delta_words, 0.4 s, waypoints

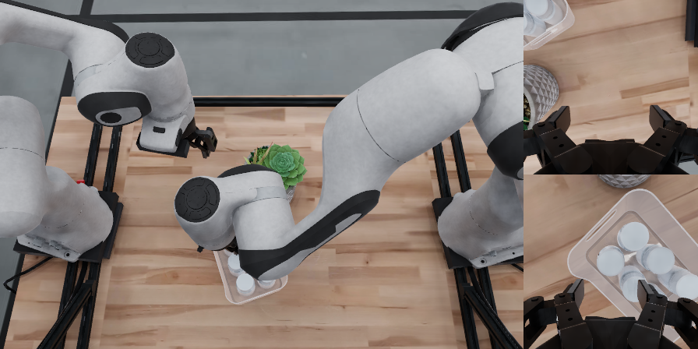R -88 929 253, 3 100 7, 90 0 -43, 58. L -171 848 440, 0 100 0, -98 0 19, 84. Camera 1052, 0 91 41, 100 1 0

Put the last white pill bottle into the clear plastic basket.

R right 32 up 82 near 54 tipnear 4 cw 1 tipleft 2 open 27 L tipaway 0 open 1
